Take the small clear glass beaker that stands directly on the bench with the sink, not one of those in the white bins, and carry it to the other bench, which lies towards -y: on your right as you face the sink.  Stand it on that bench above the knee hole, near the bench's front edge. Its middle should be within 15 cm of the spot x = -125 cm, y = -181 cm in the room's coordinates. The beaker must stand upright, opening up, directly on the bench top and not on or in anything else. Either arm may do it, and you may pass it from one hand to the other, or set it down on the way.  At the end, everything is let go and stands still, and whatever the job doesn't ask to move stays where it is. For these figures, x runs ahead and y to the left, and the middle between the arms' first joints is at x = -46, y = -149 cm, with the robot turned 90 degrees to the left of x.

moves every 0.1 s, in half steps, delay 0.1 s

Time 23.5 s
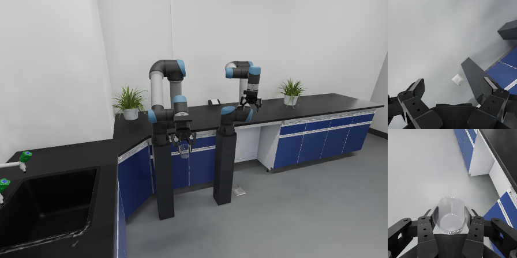C523 R491626474514571431402500481042 L597614588499600499409500541085

R608498753498466499490
R576502694498474499490
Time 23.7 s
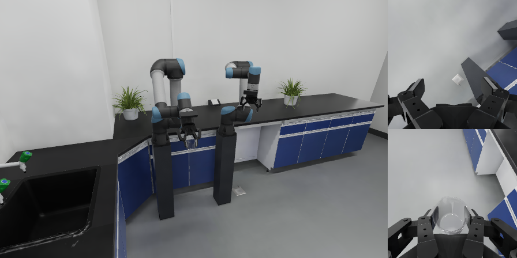C523 R498625488518571432403500475042 L597614588499600499409500541085

R575512732498470499490
R566520748500466500490
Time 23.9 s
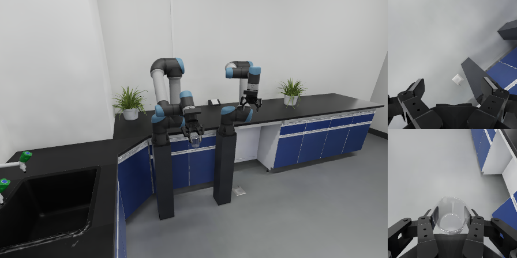C523 R503626501522571433405500469042 L597614588499600499409500541085

R549518701500474500490
R539524699500472500490
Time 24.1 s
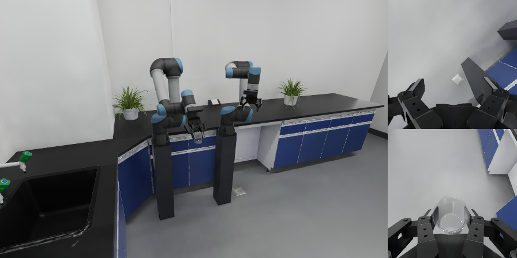C523 R507627515527571435407500462042 L597614588499600499409500541085

R526526674500476500490
R518524642500480500490
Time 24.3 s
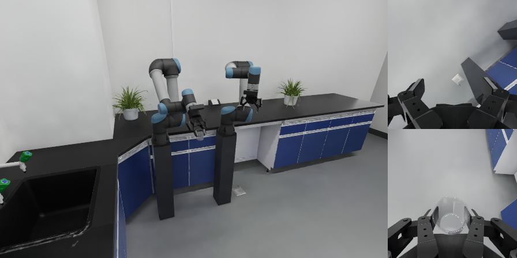C523 R509629526530571436409500458042 L597614588499600499409500541085

R510518600500486500490
R505510563500492500490
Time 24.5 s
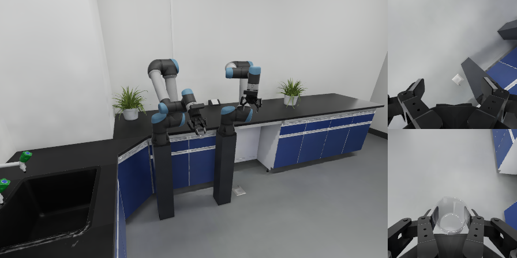C523 R510630533532571437411500455042 L597614588499600499409500541085

R502506534
R501502517
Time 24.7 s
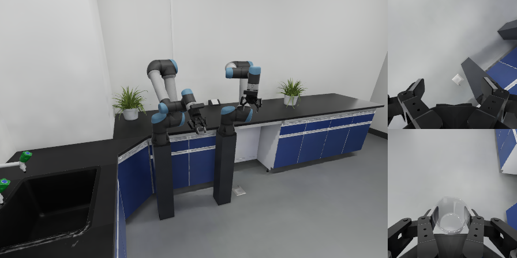C523 R511631538533571438412500453042 L597614588499600499409500541085

R499500508
R499498504
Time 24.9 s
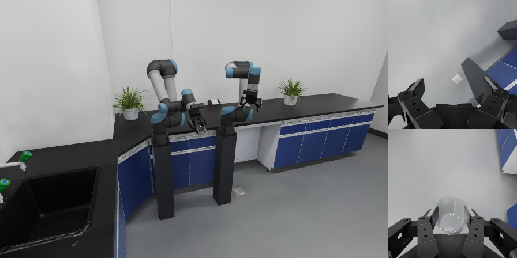C523 R511631538534571438412500452042 L597614588499600499409500541085

R499498504
hold
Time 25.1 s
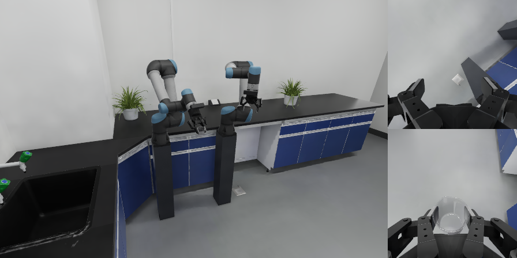C523 R511631539534571438412500452042 L597614588499600499409500541085

hold
R506500506500498500490
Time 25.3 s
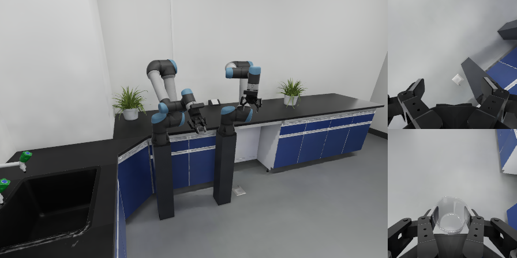C523 R511631539534571438412500452042 L597614588499600499409500541085

R522500522500492500490
R547502549500482500490
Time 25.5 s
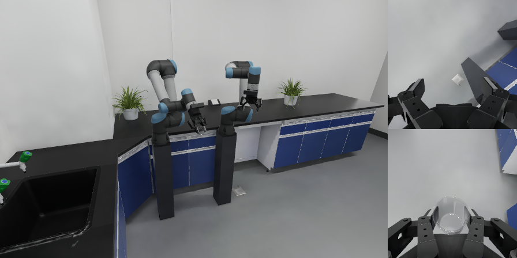C523 R511631539534571438412500452042 L597614588499600499409500541085

R576502585500470500490
R602504627500458500490
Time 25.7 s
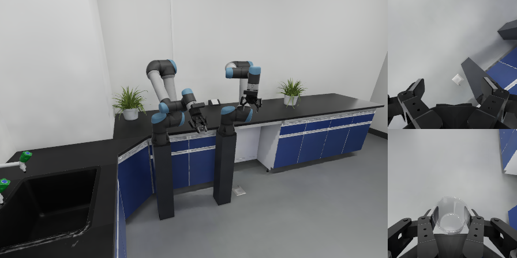C523 R514631543536571440414500449042 L597614588499600499409500541085

R624504670500446500490
R636504713500436500490
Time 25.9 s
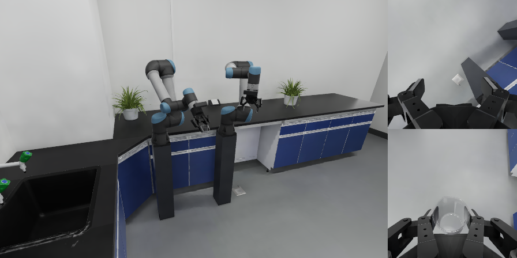C523 R520631550542571443419500441042 L597614588499600499409500541085

R605504676500448500490
R604504707500442500490
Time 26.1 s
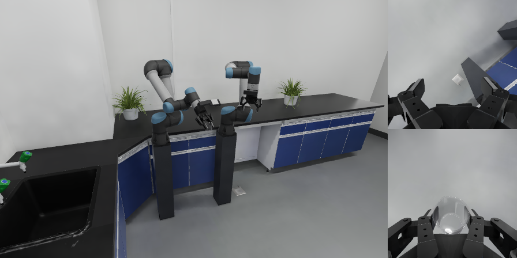C523 R527631560547571447425500434042 L597614588499600499409500541085

R596506738500434500490
R574506696500448500490
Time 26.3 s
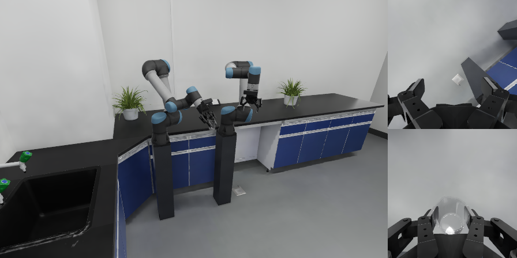C523 R534631575554571455436500423042 L597614588499600499409500541085

R568506736500438500490
R552506771500430500490
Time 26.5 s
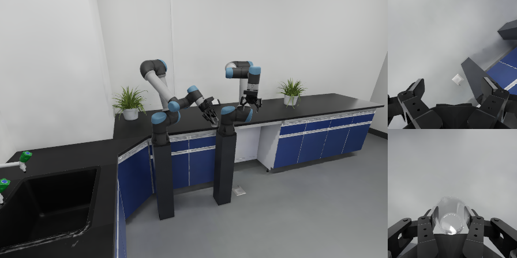C523 R539631588559571462446500416042 L597614588499600499409500541085

R536506722500444500490
R520506758500434500490
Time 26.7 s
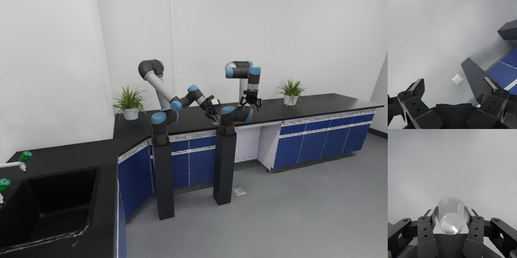C523 R542631604564571471458500409042 L597614588499600499409500541085

R496506782500428500490
R490506728500442500490
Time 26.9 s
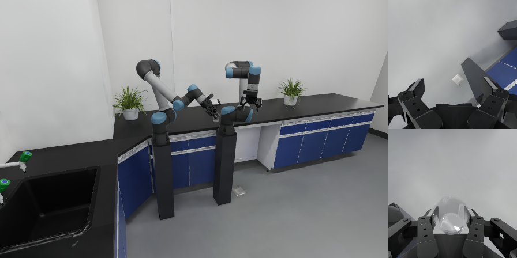C523 R543632618567571479470500405042 L597614588499600499409500541085

R468506752500436500490
R445506764500432500490
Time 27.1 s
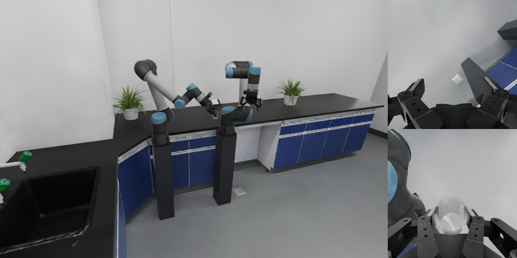C523 R542632633570571488483500401042 L597614588499600499409500541085

R450506709500446500490
R429506723500440500490
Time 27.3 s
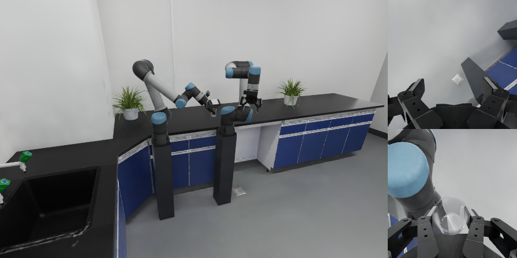C523 R539632649571571498497500400042 L597614588499600499409500541085

R410506721500440500490
R393506724500436500490
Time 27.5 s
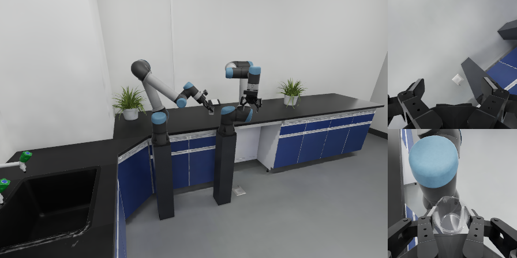C523 R535632661570571506508500400042 L597614588499600499409500541085

R383506715500438500490
R383506689500444500490
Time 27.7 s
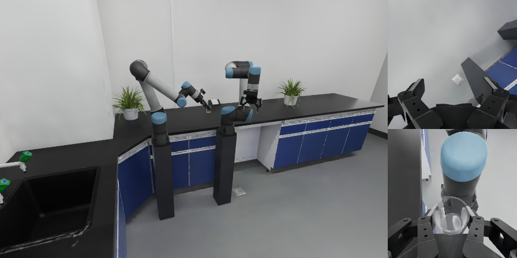C523 R529633675569571515521500402042 L597614588499600499409500541085

R397504652500454500490
R420504611500466500490
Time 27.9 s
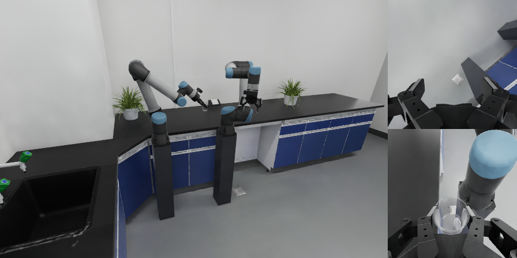C523 R522633686567571523532500405042 L597614588499600499409500541085

R448504570500478500490
R471504539500486500490
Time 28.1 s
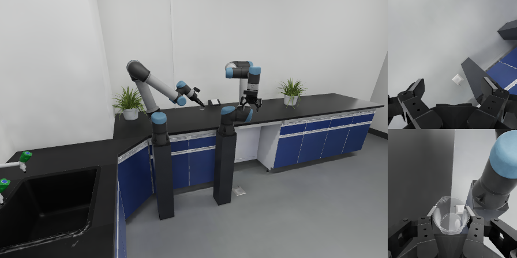C523 R517633692565571527539500408042 L597614588499600499409500541085

R485502520500492500490
R494502511
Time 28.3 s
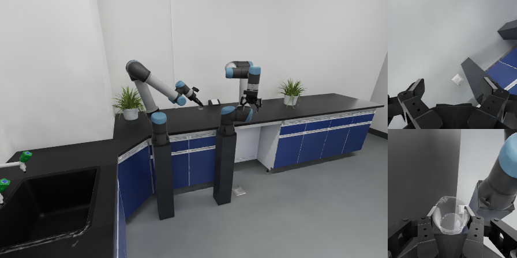C523 R515633694565571529541500409042 L597614588499600499409500541085

R498502506
hold
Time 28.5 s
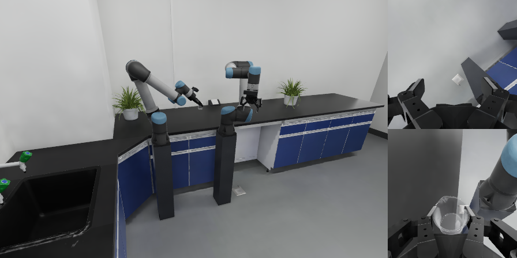C523 R515633694565571529541500409042 L597614588499600499409500541085

hold
hold
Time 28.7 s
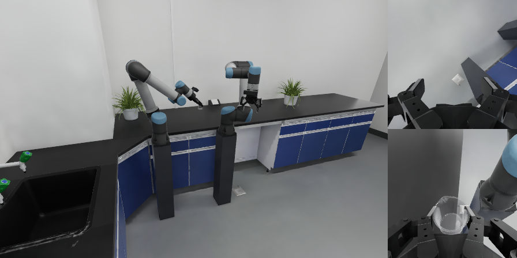C523 R515633695564571530542500409042 L597614588499600499409500541085

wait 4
R504498501
R515492507
R532484517
R556472528
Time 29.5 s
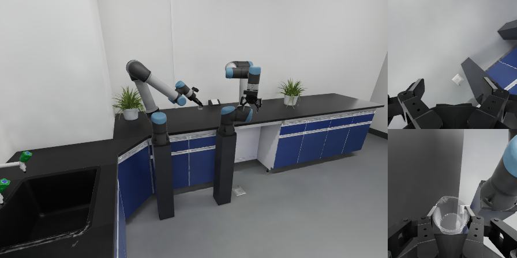C523 R516633695564571530542500409042 L597614588499600499409500541085

R581462543
R606454555
